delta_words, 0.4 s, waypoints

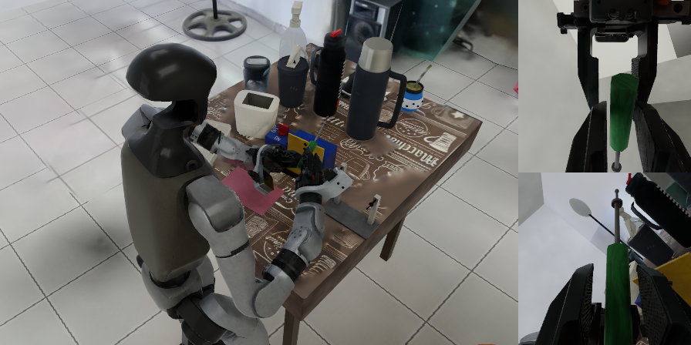R 117 671 724, 9 -26 96, 60 78 16, 27. L 95 693 723, 74 -44 -51, 58 80 16, 16. Camera 864, 0 71 70, 100 0 0

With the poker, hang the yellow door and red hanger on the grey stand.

R right 1 up 2 away 19 tipleft 1 open 1 L right 0 tipaway 0 close 16
